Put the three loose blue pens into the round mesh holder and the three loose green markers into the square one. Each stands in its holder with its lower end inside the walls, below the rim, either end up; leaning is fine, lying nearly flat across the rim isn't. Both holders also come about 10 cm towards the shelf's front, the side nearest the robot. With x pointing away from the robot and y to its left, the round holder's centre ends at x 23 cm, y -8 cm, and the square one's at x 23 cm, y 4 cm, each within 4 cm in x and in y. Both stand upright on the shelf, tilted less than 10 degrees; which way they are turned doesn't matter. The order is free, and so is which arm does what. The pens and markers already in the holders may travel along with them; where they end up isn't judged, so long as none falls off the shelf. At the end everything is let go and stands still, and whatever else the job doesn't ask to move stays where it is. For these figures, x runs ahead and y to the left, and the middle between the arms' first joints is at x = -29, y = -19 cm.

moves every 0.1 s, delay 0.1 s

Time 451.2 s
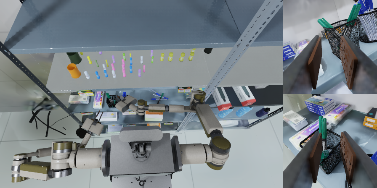C562 R453803401435549558570511570022 L421817377536501593589530465022

R531484484507486475500
R540487480508482468500
R545494485508480467500
R548503491508480467500
R549511495506480467500
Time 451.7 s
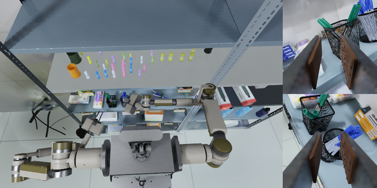C562 R472799394449570549540468586022 L421817377536501593589530465022

R549517498505479467500
R552521500505478467508
R551522501504479468508
R552522502503479467507
R551522502502478467505
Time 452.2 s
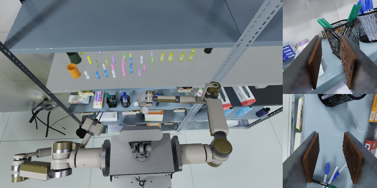C562 R500809394481587546475451583031 L421817377536501593589530465022

R551522502501478468506
R551522503500478468505
R551523505499478467500
R549523506499479467500
R537522506499485476500
